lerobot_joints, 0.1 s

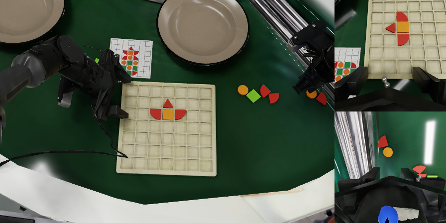R joints -3 115 -87 -2 59 -44, 429 -320 89, 17 -5 -98, -66 74 -15, 39. L joints -14 112 -65 -43 45 -80, 342 99 36, 8 -51 -86, -99 -10 -3, 76. Camera -7 -1 865, 37 0 -93, 12 -99 5
{"right_j1.pos": -3.2, "right_j2.pos": 115.2, "right_j3.pos": -87.2, "right_j4.pos": -1.6, "right_j5.pos": 58.6, "right_j6.pos": -43.6, "right_grip.pos": 46, "left_j1.pos": -14.5, "left_j2.pos": 112.4, "left_j3.pos": -64.8, "left_j4.pos": -43.3, "left_j5.pos": 45.2, "left_j6.pos": -79.6, "left_grip.pos": 91}

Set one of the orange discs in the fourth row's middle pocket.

{"right_j1.pos": -5.0, "right_j2.pos": 117.4, "right_j3.pos": -89.4, "right_j4.pos": 0.6, "right_j5.pos": 61.2, "right_j6.pos": -47.8, "right_grip.pos": 47, "left_j1.pos": -14.3, "left_j2.pos": 111.4, "left_j3.pos": -65.2, "left_j4.pos": -42.9, "left_j5.pos": 45.8, "left_j6.pos": -79.8, "left_grip.pos": 91}
